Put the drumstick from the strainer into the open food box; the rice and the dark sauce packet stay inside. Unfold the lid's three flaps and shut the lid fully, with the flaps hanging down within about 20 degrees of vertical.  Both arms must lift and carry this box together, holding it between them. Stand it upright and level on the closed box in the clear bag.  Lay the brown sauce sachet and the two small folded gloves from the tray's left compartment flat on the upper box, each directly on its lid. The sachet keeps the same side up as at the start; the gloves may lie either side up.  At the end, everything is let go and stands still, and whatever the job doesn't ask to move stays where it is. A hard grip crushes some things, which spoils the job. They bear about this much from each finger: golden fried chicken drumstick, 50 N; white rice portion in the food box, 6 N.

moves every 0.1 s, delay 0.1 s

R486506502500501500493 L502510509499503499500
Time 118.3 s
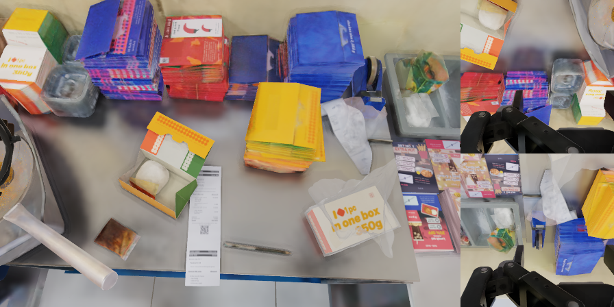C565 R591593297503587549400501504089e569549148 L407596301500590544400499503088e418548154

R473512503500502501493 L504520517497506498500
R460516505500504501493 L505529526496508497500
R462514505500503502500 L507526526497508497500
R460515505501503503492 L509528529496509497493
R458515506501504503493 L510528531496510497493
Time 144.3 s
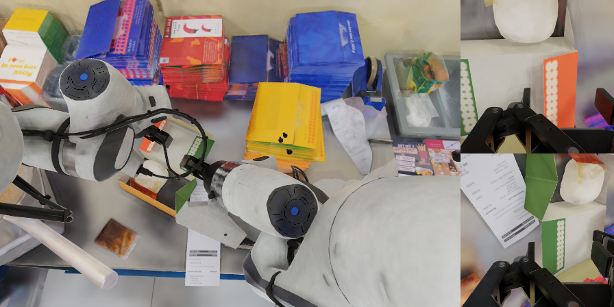C565 R479660310457579545422443527066e543530231 L447668337502597525412490546073e432527240

R497502503 L506501497506498504500
R497501503 L506502498504499501500
R498500501 L505503499
L503503499
R499498499 L503502499
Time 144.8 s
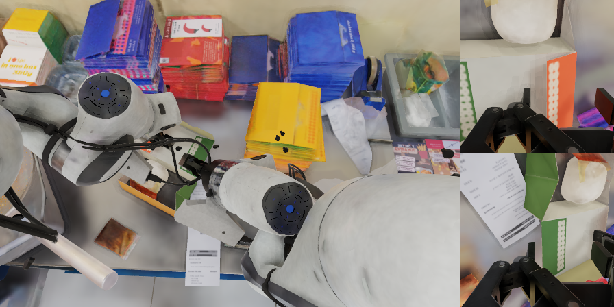C565 R479661311458579545422444526066e541531232 L448667336493595531412480542073e434527239

R500498499 L503502499
R500498499 L503502499
L502501499
hold
hold
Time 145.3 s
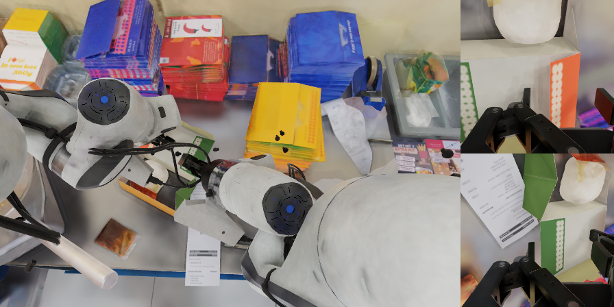C565 R478661311458579545422443526066e541531232 L448668336494595532412480542073e435527239

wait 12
L497501501
L495502502500499500500
L492504503500498500500
L489506505500497500500
L484505507
L480504510
L481498509
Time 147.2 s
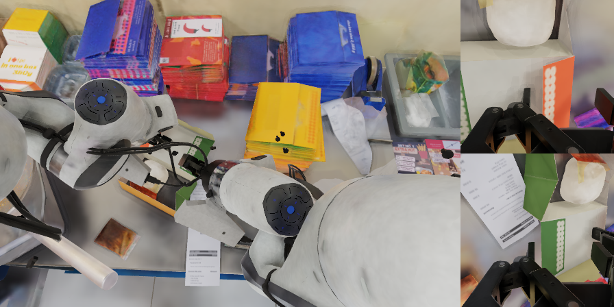C565 R479661311458579545422443526066e541531232 L445668337493594532411480540073e435527240

L483492508
L486489508
L488487507
L487485505
L485484504
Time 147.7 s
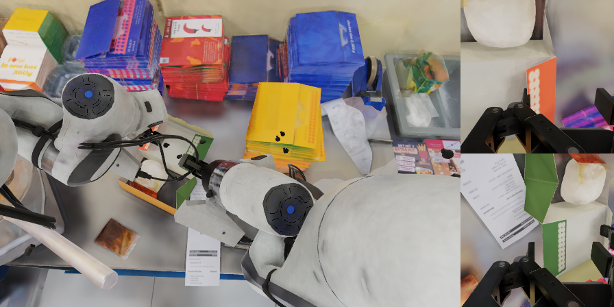C565 R479661311458579545422443526066e541531232 L440668339492594533410479539073e434527241

L484485503
L484487503
L485488503
L485490503
L487491504
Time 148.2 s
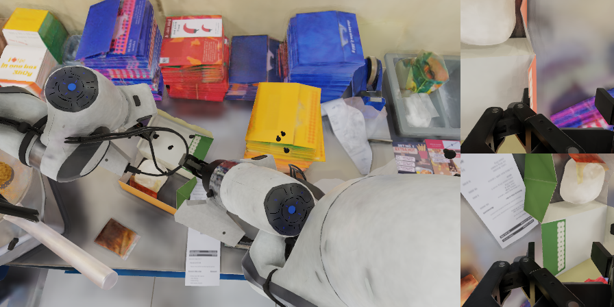C565 R479660311457579545422443526066e542531232 L435665341492594534410479539073e431527240

L488491504497501499500
L492492502497501498500
L497493501497501498500
L500479495498501498500
L502465490
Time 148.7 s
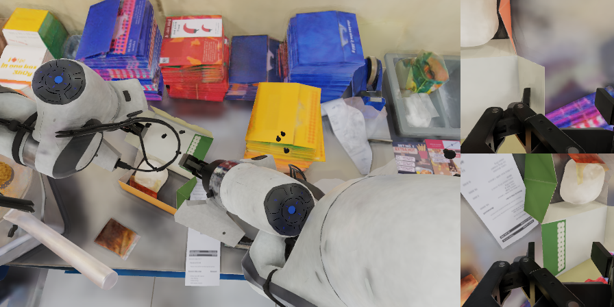C565 R479660311457579545422443526066e542531232 L431664343492594533411478539073e429526239

L502463490
R502497498498503500500 L499465492498498496500
R504494496496506501500 L495472494497497495500
R506492493492513503500 L494481496494492492494
R507491491488519505500 L495487498491487489494
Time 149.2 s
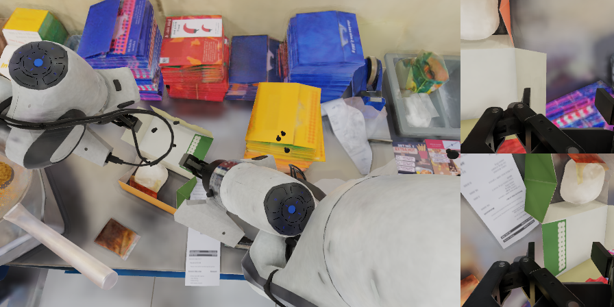C565 R479660311458579545423443529066e543531231 L429655342493595532409481537072e420524233

R507491488486523507500 L498490501488484487489
R506492484484524508500 L501492504487483486494
R506495482484525508500 L504494506487483485489
R506497481484525507500 L504497509488483486494
R505498481484525507500 L505501511488483487488
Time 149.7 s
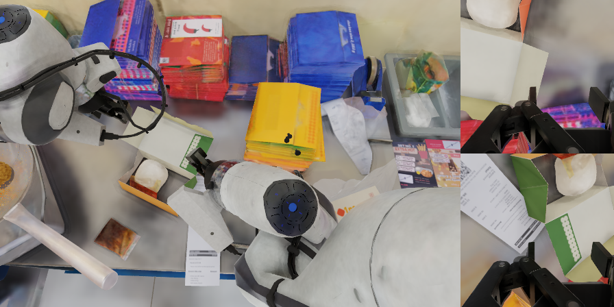C565 R482657308462582542438443554066e550527228 L427653341502598519402498519061e418524232

R504499480483525508500 L506504513488483487494
R504500482483525508500 L507506513487483487488
R506501486483525508500 L507507514487483487494
R505501487484525508500 L505507514488482486488
R503501487484525508500 L507506514488482486494
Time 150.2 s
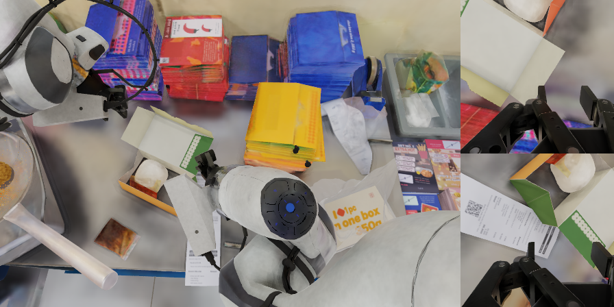C565 R484657302466587537466452581066e556525224 L428654343517598505402517490042e428526240

R502501486483525508500 L509507514488483485489
R501501485483525508500 L511507514488482484495
R500500485483525508505 L513508515489481484489
R501500486483525508505 L514509516489480483494
R502501487483525508500 L515511516489480483488
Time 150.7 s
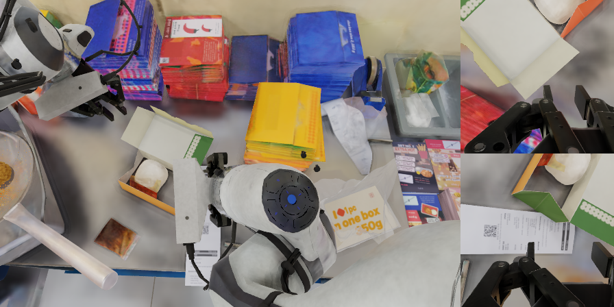C565 R485657298467589530496467594069e561524223 L429657345532595496411528463028e434531249

R502501487483525508500 L514511517489480483494
R501501487483525508500 L514512516489480483489
R500500487483525508500 L514512516489480482494
R500500487483525508500 L514512515489480482489
R500500487483526508500 L513512515489480482494
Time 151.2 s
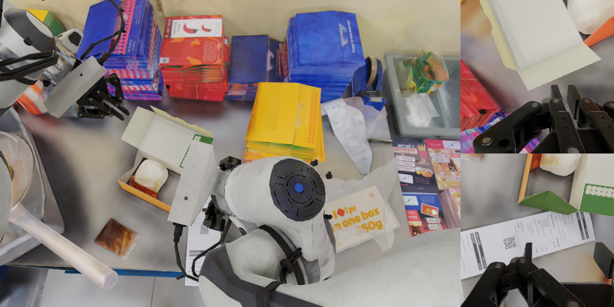C565 R487657295466591523527486595071e564523222 L431661347548587493430533437013e436537259

R499500489488519506500 L512512514490480482488
R498500492492512504500 L512512514490480481494
R498501494495506503500 L511507513494486485494
R497501495496504502500 L510506512497491489500
R497501496497502501500 L511504512499495492500
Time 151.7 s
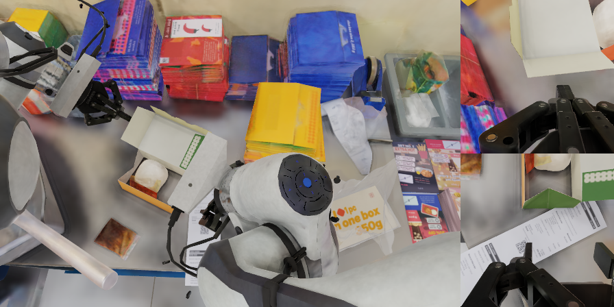C565 R487657293465591520544498590071e567523222 L432666348561579494451532419001e435542266

R497501497 L513504512500497493500
R497500498 L513504511501498493499
R497499500 L511506511501498493499
R497499501 L510506510501498493499
R498499502 L509503510502498493499
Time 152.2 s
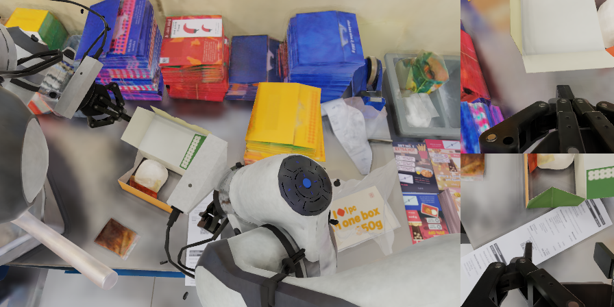C565 R487657291464592518546500589071e567523222 L432670349563578494454531417001e435544268

R498499503 L509500511502498493499
R499499503 L510497511503499493499
R499500502 L510496511503499494499
L510496510503499494499
L510496510503499494499
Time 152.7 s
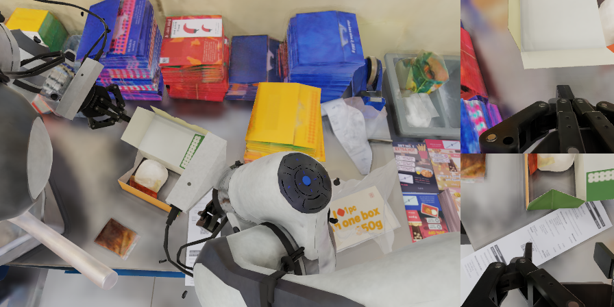C565 R486657292464591518546501589071e567523222 L432671349563577494455531416001e435545270

L508497508502500495499
L504499505502500496499
L501500502
hold
hold
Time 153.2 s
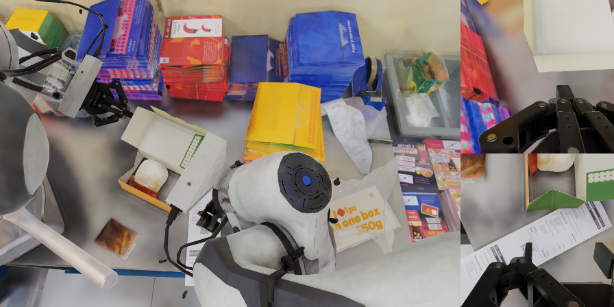C565 R486657292464591518545501589071e567523222 L435670351568574497458534416001e434546270

hold
hold
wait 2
R493512507501499500500 L504508497
R489520512501498500500 L508516495500499501499
R485522515501497499500e437510491 L507516495
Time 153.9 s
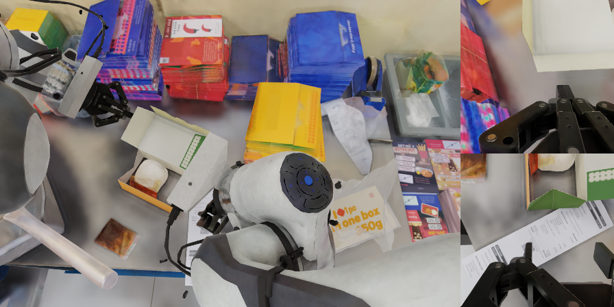C565 R486657291462591517546502589071e565523222 L435670351568573497458535416001e434546271

R480527521503497497500e422515486 L507520493500498501499
R482523521504498496500 L510521491500497502499
R489518519504499495500 L515522488500497502499
R497514514503500495500 L522516485500497503499
R501509509502501497500 L527509483500498503499
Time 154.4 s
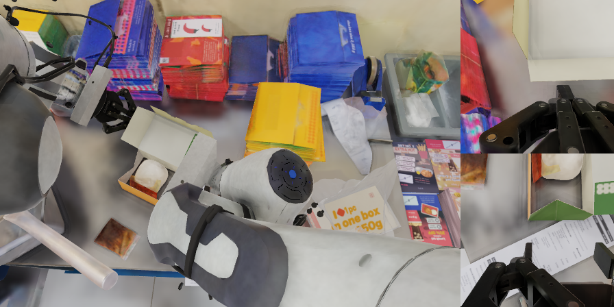C565 R481663295461591516542502591071e550526220 L440677349569572497460535415001e435548272

R503505506 L521493485500499503499
R503503505 L514478488500499503499
R503503504 L505464487497498503499
R503503504 L497457483494497504499
R503503504 L490456473491498506499
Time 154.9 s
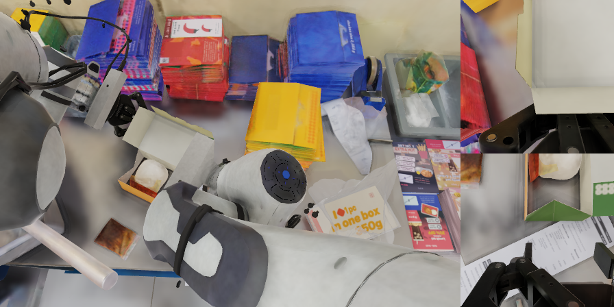C565 R481664296462591517542501591071e547527220 L447675348568573496459534415001e437545269

R502502504 L488457465488499507499
R501501502 L489464454487499507499
L490470447486499506499
L492481442489499505499
L493490438492499504499
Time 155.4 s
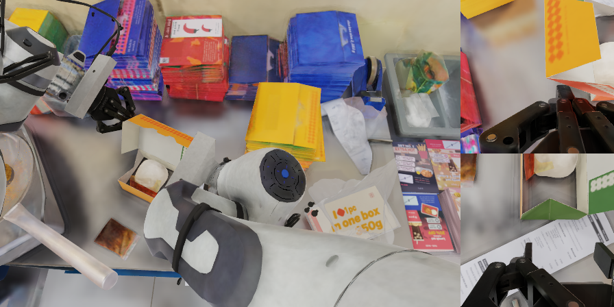C565 R482665297463591518543500590071e546527220 L442663341563577489458522412001e434538260

L494502440494499503499
L495510445497499502499
L494519453498499503499
L493525459499500503499
L494523469500501503499
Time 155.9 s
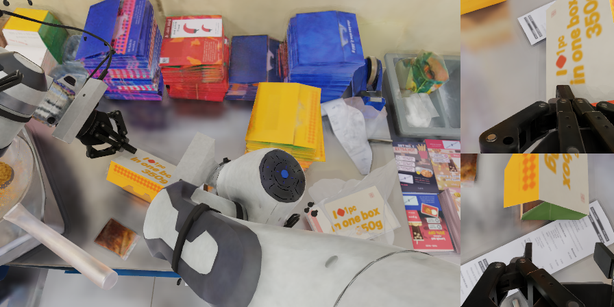C565 R482665297463591518543500590071e546527220 L439665323562577484459514410001e429532253

L495519479
L497516488
L497515493
L498513495
L498511496
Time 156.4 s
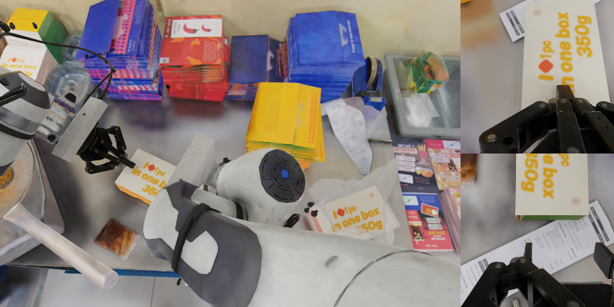C565 R482665297463591518543500590071e546527220 L437671317562577483458514410001e430532253

L486504504
L473497511
L473497511
L466495514
L463494513
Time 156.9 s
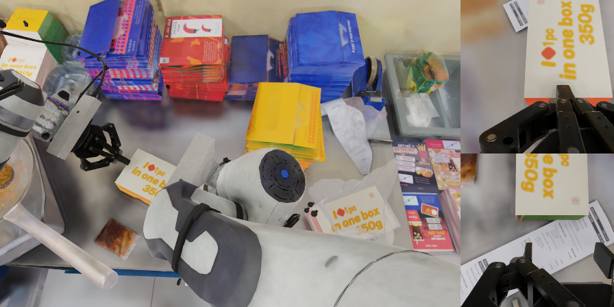C565 R482665297463591518543500590071e545527220 L433671320562577486460516410001e429533255

R497513501 L466503510498502506519
R494527502 L469513508497502511519
R492537504 L479525502496502515540
R491543508500498497500 L486530499495502517530
R491543510500498496500 L492531497495501517525
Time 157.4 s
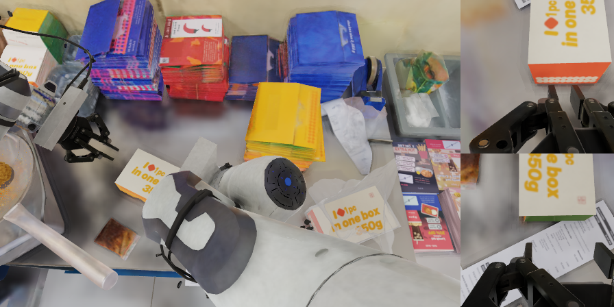C565 R480669295461590518544502590071e541529220 L424672325557581487459514410028e429536259

R493533509501499496500 L496523497496501514512
R494528508501499497500 L496519497496501512526
R494522507 L495515496497500511526
R494519506 L494514496497500511526
R495517506 L494512496497500510514
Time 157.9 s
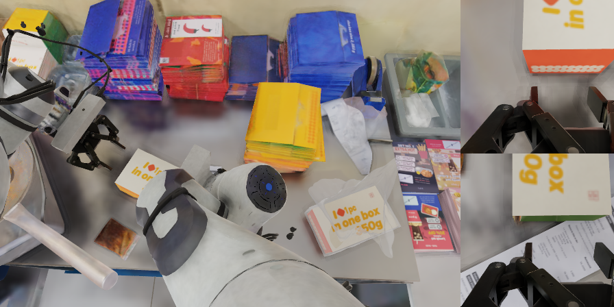C565 R479679297464591518544500590071e529535219 L423680325548586485458507410064e433538262

R496515506 L495512495497500510500
R496515506 L495512494497500510500
R496515505e481514496 L495511494497500510500
R496515505e481514496 L495511494498501509500
R497512505 L496508494498501508500
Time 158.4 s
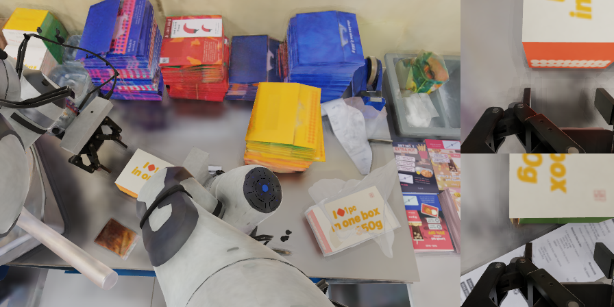C565 R477683297463591517544501590071e524538220 L423684326542589484458504409072e436540263

R498508506 L496505494498501506500
R499505505 L496503494498500506500
R499503504 L495502494498500505500
R499503504 L495501494498500505500
R499503504 L495501494498500505500
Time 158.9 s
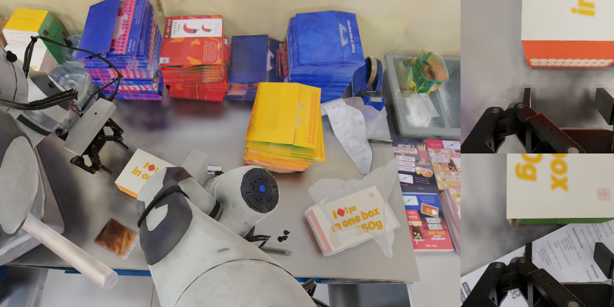C565 R477685298464592517544500590071e522540219 L423685326541590484458503409072e437540263

R499503503 L497501495499500504500
R499502502 L499500496
R499502500 L500499496
L500498497
L500497499
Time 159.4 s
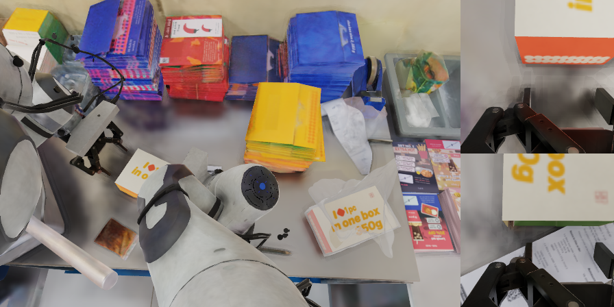C565 R477685299463591517543500590071e521541219 L422686324536591482457500410072e437540263

L500496500
L500496500
L500496500
L500497500
L500498500
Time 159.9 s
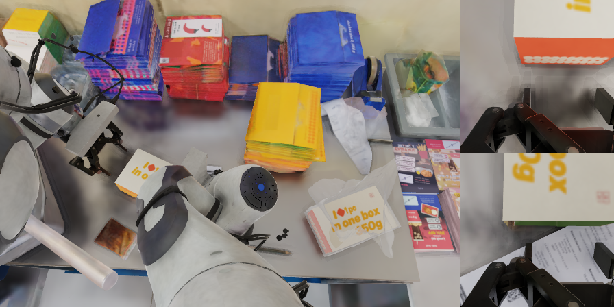C565 R477685299464592518542499591071e520541219 L422686324537591483457500410072e437540263

hold
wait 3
R499499499 L504501498
R497499500 L508501496
R495499500 L512501495
R494499500 L516500494
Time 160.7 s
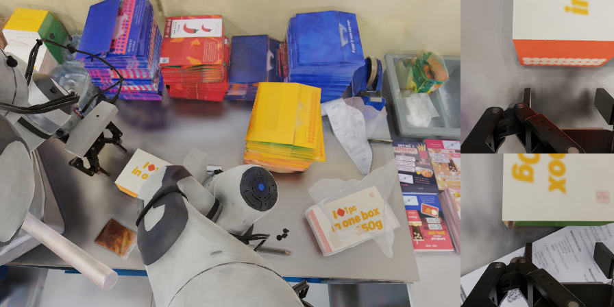C565 R477685299464592518543500590071e520541219 L422685324537591483458500409072e437539262

R493499500 L518500495
R493499500 L518500495
R493500500499500500500 L518500496501501500500
R493501500 L518500496
R485501505499498499500 L504500501501499500500
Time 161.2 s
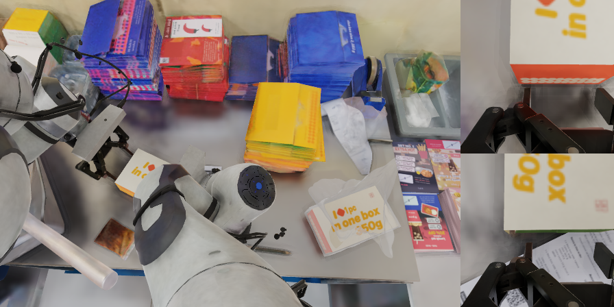C565 R475685299463591518544500590071e520542219 L427685321537591482457499410072e438538260

R480502509499497499500 L492500505501497500500
R477503512500496498500 L483501508501497500500
R484506511500497497500 L484501507
R486507512500497497500 L483501509500497500500
R488507511500496497500 L484501510
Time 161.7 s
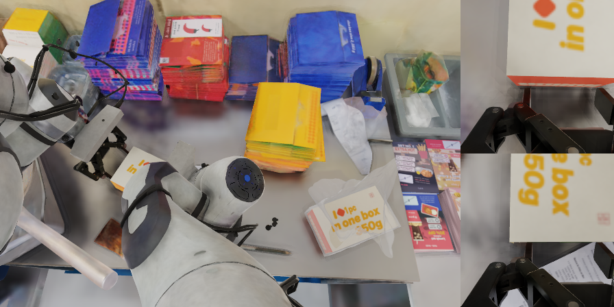C565 R469683301461591517543502590071e519543219 L425685321537591483459500409072e437538260

R488506511500496497500 L485501511
R488506510500497498500 L486501510
R489505509500497498500 L486502510500500500500
R489505509500497498500 L487503509
R489505509500497497500e490511501 L487504509499500499500
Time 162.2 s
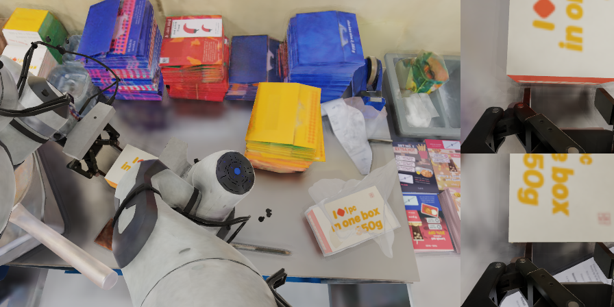C565 R465684304461591516541501591071e516545219 L421684323537592485461500408072e435538260

R490505508500497497500e490510500 L488504508
R493505507500497497500 L491505507
R497504506500498497500 L493505507
R499503506500498497500 L495506506
R500502505500498498500 L496506506
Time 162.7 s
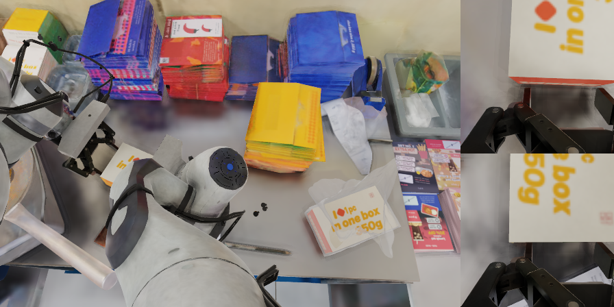C565 R463684305461591516540502592071e515547219 L418684323537592486463501407072e434538261

R500502505500498498500 L496506505
R500502504 L496506505
R500502503 L496506505
R500502502 L496506504
L498504503
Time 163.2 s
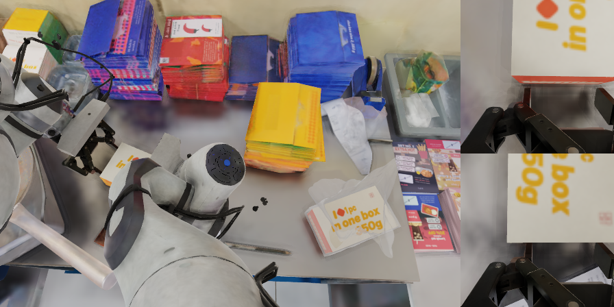C565 R463685306462591515539501592071e514547219 L418685324537591484462500408072e435539262

L501502502
L503499501
L504498500
L503498500
L503498500
L503497500
L502497500
L502497500
L502497500
L502497500
L502498499
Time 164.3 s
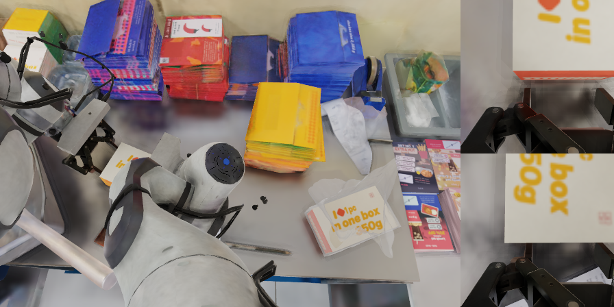C565 R463685306462591515539501592071e514548220 L417686325537591483460499408072e435541264

L502499498
L501500498
L501501498
hold
hold
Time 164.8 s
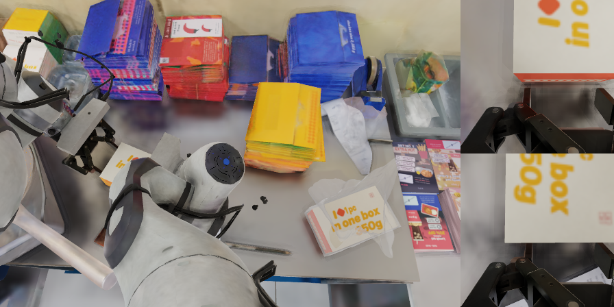C565 R463685306462591515539501592071e514548220 L418685325538591483461500408072e435540263

hold
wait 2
R512498501501497500500 L509501496501496501500
R523498502501493500500 L520501492501493501500
R535498502501490500500 L529500486500490501500
R543497500500489500500 L535498483500488501500
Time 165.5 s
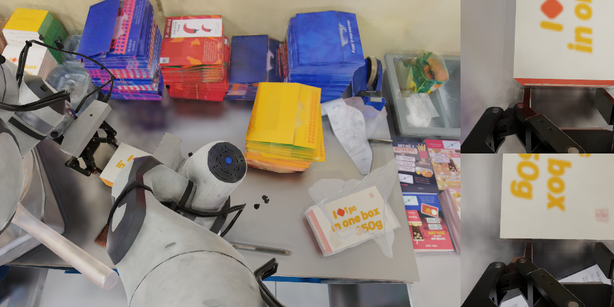C565 R464686307463592515537500593071e514548220 L419686325538591485463501407072e435540263

R520495502498490501500 L514496489499489501500
R494493504498491502500 L492496495499490501500
R471493507498491502500e491510499 L470496501499491500500
R459496511500491501500e483518497 L457498506499491500500
R482500511500492500500 L478498504499492500500
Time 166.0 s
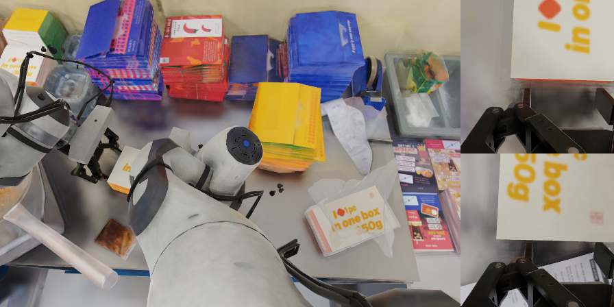C565 R467684310460591509525501597071e516546224 L421686321539592491475501403072e434536258

R508506511501494498500 L504499502499493500500
R532509508500495497500 L529499500499495500500
R544508507500494498500 L543500498498495500500
R523506506500494499500 L521499499499496501500
R498503504500495499500e490510496 L496499501499496501500
